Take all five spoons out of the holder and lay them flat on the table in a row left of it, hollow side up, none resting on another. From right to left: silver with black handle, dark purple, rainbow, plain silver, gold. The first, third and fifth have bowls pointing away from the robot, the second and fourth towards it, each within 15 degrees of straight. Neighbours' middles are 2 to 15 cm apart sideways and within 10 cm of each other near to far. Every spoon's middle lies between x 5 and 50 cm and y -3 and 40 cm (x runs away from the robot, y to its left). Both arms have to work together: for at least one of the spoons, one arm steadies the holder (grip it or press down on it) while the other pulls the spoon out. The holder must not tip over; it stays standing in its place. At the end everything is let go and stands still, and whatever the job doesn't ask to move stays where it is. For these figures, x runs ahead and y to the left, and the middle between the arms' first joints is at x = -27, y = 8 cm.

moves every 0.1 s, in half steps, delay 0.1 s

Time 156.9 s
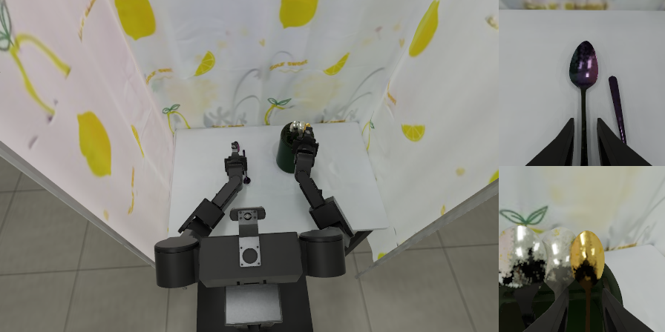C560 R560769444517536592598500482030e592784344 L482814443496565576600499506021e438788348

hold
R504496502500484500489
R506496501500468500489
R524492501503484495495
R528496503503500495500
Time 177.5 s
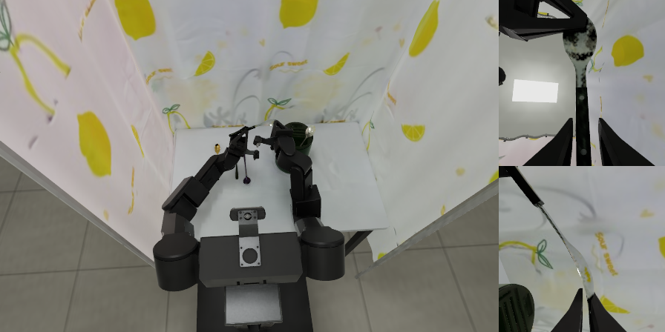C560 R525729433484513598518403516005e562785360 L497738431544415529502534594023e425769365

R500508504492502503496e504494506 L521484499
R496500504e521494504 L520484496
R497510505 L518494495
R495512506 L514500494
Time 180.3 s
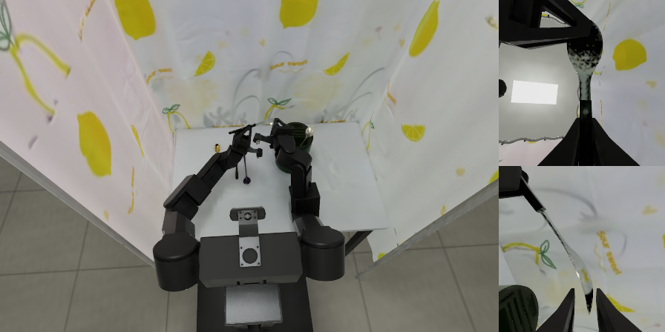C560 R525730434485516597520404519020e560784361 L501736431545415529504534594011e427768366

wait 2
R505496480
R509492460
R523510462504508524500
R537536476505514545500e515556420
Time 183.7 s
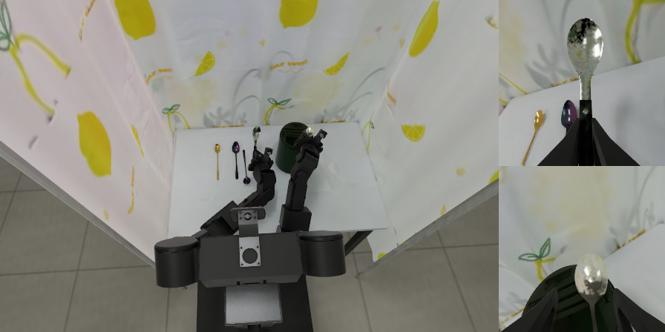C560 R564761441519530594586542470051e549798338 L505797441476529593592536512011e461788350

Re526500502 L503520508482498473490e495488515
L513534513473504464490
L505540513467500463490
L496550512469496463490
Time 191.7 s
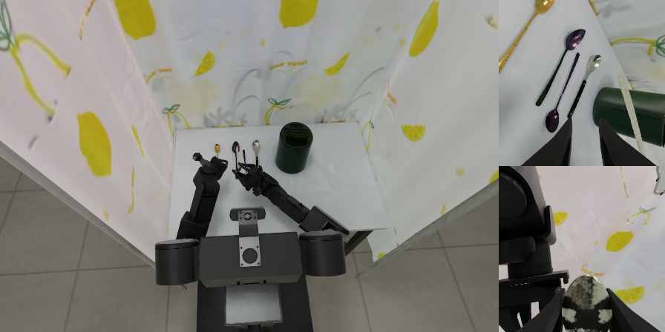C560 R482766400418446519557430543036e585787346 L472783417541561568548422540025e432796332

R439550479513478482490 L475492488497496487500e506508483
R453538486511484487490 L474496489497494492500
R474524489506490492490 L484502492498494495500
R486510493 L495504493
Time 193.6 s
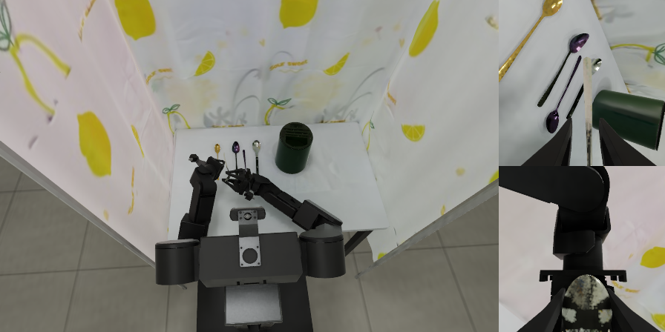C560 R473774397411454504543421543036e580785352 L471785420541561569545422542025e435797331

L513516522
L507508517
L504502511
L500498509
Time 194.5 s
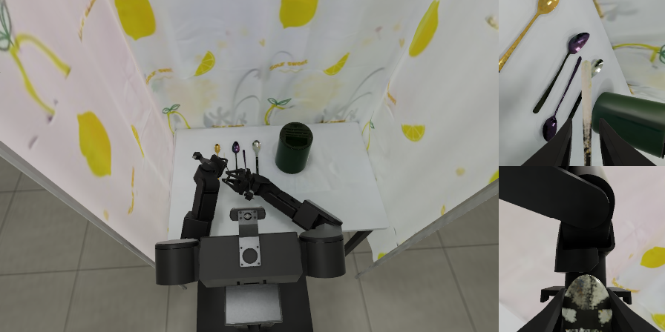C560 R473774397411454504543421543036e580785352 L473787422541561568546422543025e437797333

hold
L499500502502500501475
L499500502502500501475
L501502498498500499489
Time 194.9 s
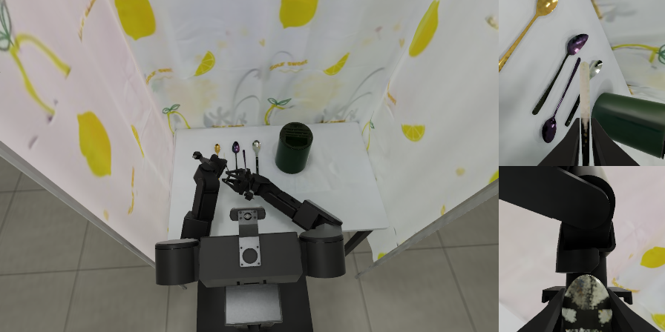C560 R473774397412454504543421543036e580785352 L472787423540561568546422542006e437797333

L501502498500500500494
L500500500500500500494
L501502498500500500494
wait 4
R500500500500500500516
R500500500500500500516
R500500500500500500514
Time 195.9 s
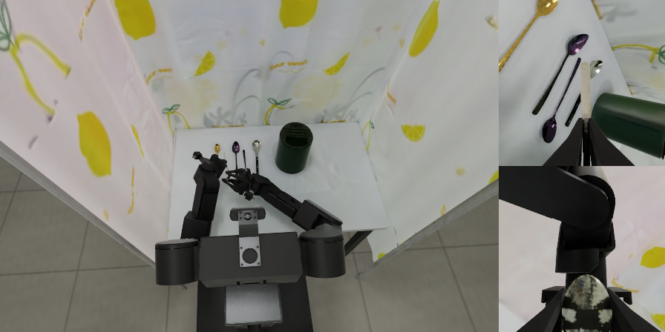C560 R473774397411454504543421544048e580785352 L473787423540561568546422542006e437797333

hold
hold
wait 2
R518510500 L498510508502502510494
R536520500 L497518519503506521494
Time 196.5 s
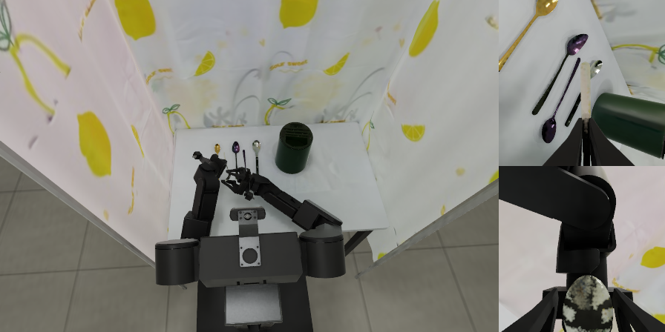C560 R473773396412453503543421543050e581785351 L473787423540560569547422541006e436796334

R565522508487510500500 L497532530503512535494
R593524515476518499500 L489536544505514543494
R612502513462528504500 L480542555507514553494
R612474522451536509500 L480552557506516559494
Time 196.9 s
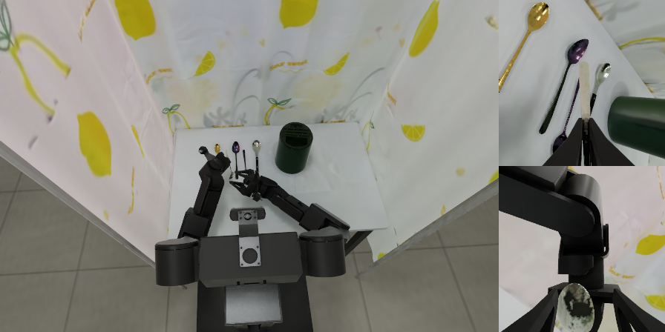C560 R487778400413456522549430551050e590785344 L474793430529566569570436531007e433793339

R611454510454534513500 L485556557506518559494
R608454507454534511500 L480554559508516560494
R610456508453534510500 L476556557508516560494
R607454509453534510500 L477556556506516559494
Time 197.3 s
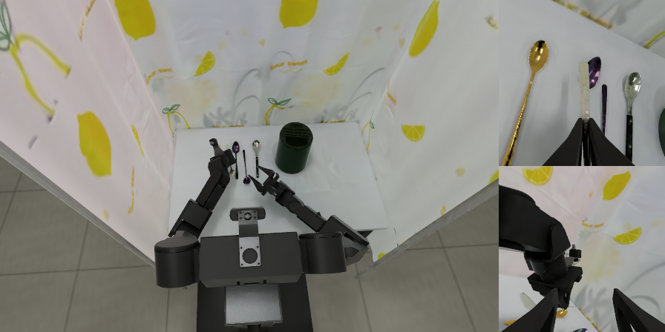C560 R508772405427467560568456559050e603784330 L474802442512568572593468515007e428787347

R607452509455536509500e547484432 L475560550505512554494
R606450506457536510500e539484439 L475562546504510546494
R606452508456534512500 L477560529501506530494
R601452508455532509500 L482554513499502515494
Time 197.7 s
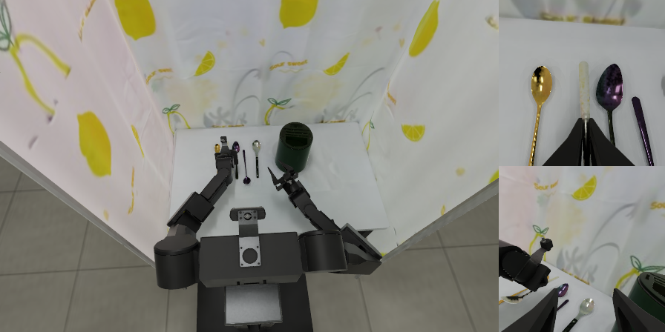C560 R529767410449492586585482549050e611781320 L471814450497566575600497506007e428782353

R592452508463530506500 L488536505499500506494
R575454502471524508500 L498528499
R557466502477518506500 L501522498e513510493
R545466504486514502500 L499526497e513510493
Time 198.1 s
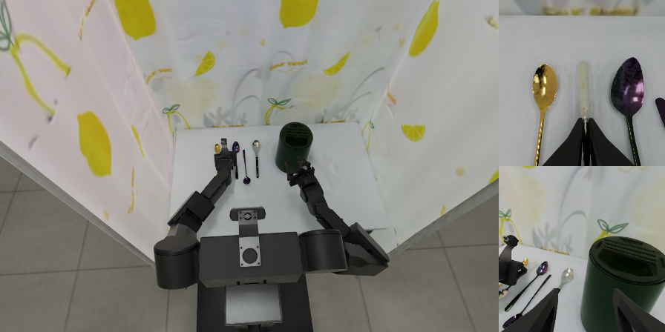C560 R544764412467516593594499534050e615778318 L471818451497565576600500505007e429782353

R525470504496506500500 L495522497
R513476502e504498497 L489510499
R510488498e502500492 L488504501
R510492498 L490504502
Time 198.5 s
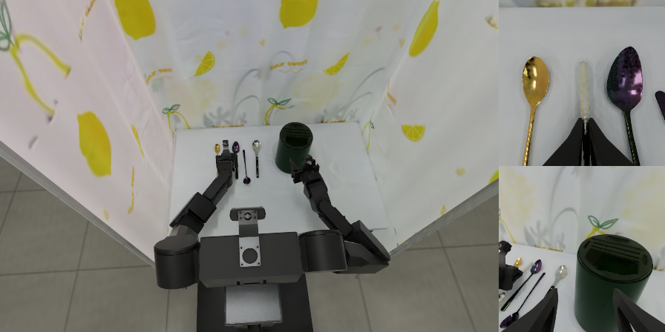C560 R547760413469518593595499532050e616777319 L472820451496565576600500505006e431783353

R505496498 L490504502
R504496497 L488504501
R504496497 L491504500
R504498497 L494504499
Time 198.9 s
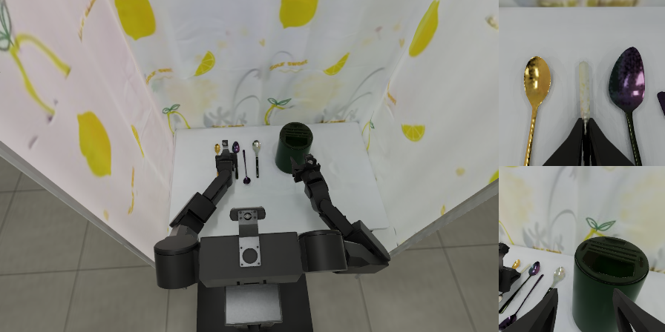C560 R548759413469517594595499531050e616777319 L471820451496565575600500505006e431783353

L494504499
L496502500
L496502500
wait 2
L498500499500498500516
L498502499500498500516
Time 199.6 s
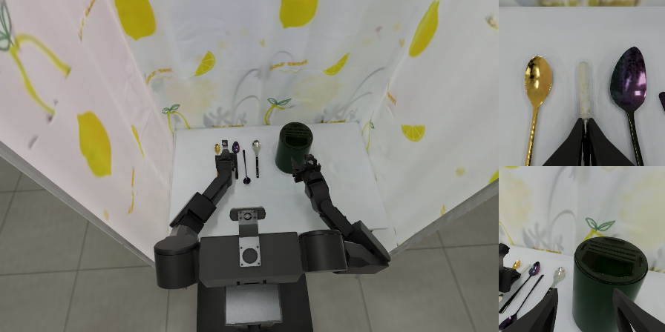C560 R548759412469517594595499531050e616777319 L471820451496566575600500506008e431783353

L500500500500500500512
hold
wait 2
L503478495
L503460490
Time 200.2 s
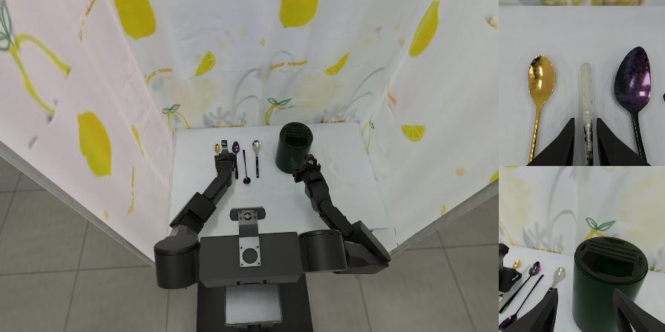C560 R548759412469517594595499531050e616777319 L470820450495567574600500507020e430784352

L508438470509494500500
L502424452518486504500
L518430419519488503500
L527436402520488501500
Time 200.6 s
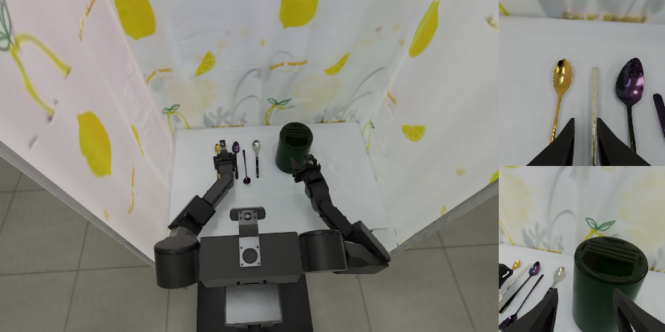C560 R548759412469517594595499531050e616777319 L469809441484562577598502519020e429786349

L525434396516492499500
L524434398512498499500
L518436415512500499500e488516470
L516448423508502497500e497518465
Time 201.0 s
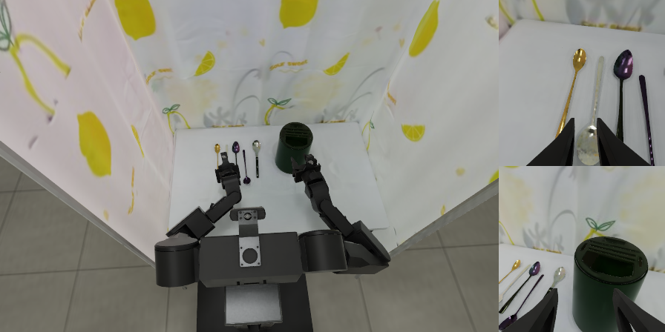C560 R548759412469517594595499531050e616777319 L471796422477554581596502526020e428790342

L514466436504500496500
L511468454504500496500
L510478476
L510488489e506508487
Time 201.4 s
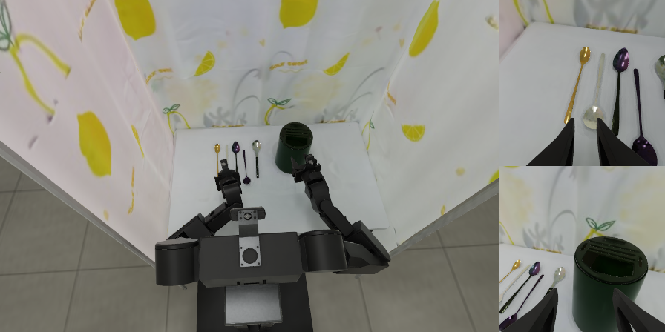C560 R548759412469517594595499531050e616777319 L472791413476554581596500528020e428792338

L506494496e505506489
L502496496
L504490500
L504488500
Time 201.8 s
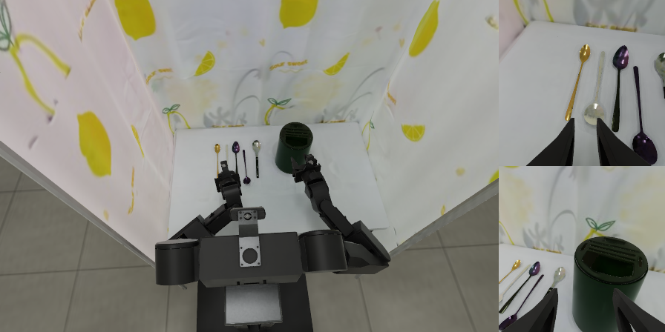C560 R548759412469517594595499531050e616777319 L472792412476554581596501527020e428793337

L504490500
L504494500
L502496501
hold
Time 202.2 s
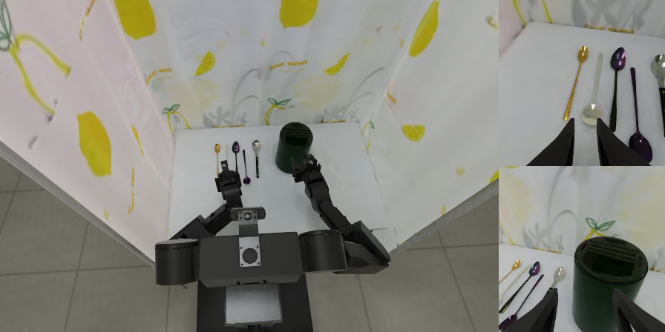C560 R548759412469517594595499531050e616777319 L472791412477554581596500527020e428793337

hold
hold
hold
hold
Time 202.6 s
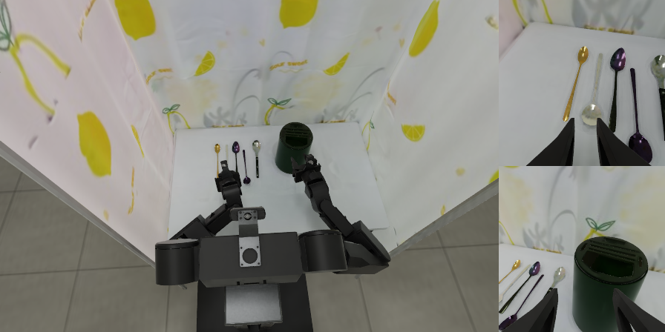C560 R548759412469517594595499531050e616777319 L472791412477554581596500527020e428793337

hold
hold
hold
hold
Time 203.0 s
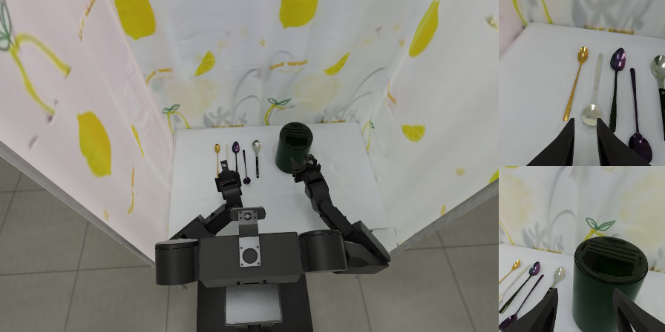C560 R548759412469517594595499531050e616777319 L472791412477554581596500527020e428793337

hold
hold
hold
hold
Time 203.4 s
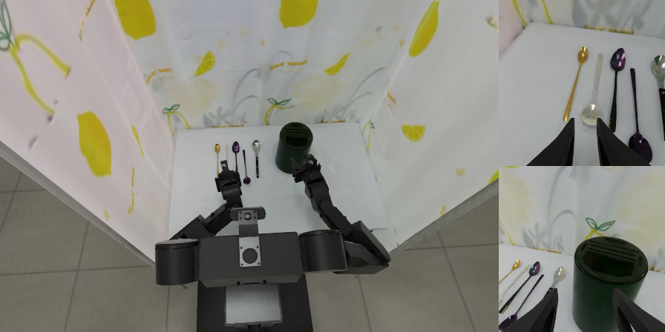C560 R548759412469517594595499531050e616777319 L472791412477554581596500527020e428793337

done
